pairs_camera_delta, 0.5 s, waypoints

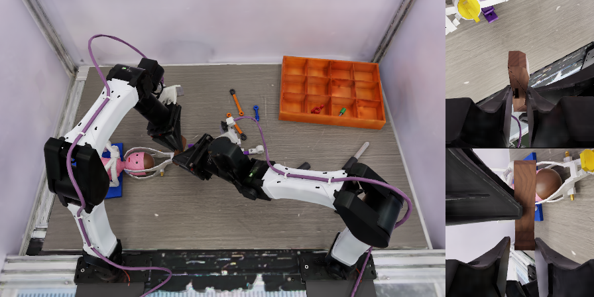R -112 32 893, -70 -30 65, 47 49 73, 28. L -125 -9 914, 48 49 73, 87 -13 -48, 16. Camera 962, -2 -49 -87

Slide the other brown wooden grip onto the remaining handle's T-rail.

R: position x=+20 y=+9 z=-17 rotation rx=-0.1 ry=+0.2 rz=-0.1 grip=-1 | L: position x=-1 y=+1 z=+0 rotation rx=-0.2 ry=+0.0 rz=+0.0 grip=-16
